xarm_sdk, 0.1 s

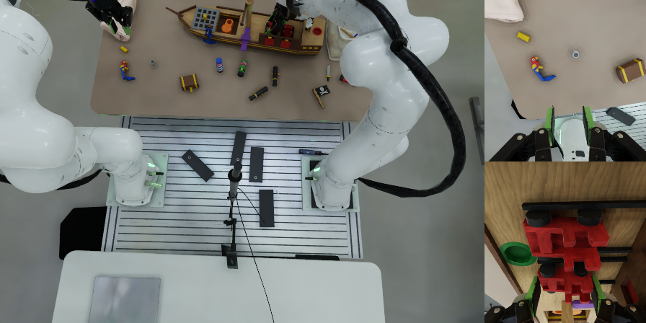R 575 -129 66, 5 37 -93, -99 15 1, 65. L 388 380 252, 0 0 -100, -17 -99 0, 38. Camera -240 -26 1003, 25 0 -97, 3 -100 1
right.set_servo_cartesian([574.6, -129.4, 65.8, 179.3, 21.7, -99.0])
right.set_gripper_position(634)
left.set_servo_cartesian([387.6, 380.3, 252.2, 179.7, 0.1, -9.8])
left.set_gripper_position(375)

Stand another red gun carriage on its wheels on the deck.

right.set_servo_cartesian([575.8, -129.2, 67.3, 179.4, 21.7, -99.0])
right.set_gripper_position(720)
left.set_servo_cartesian([387.6, 380.3, 252.3, 179.8, 0.1, -9.8])
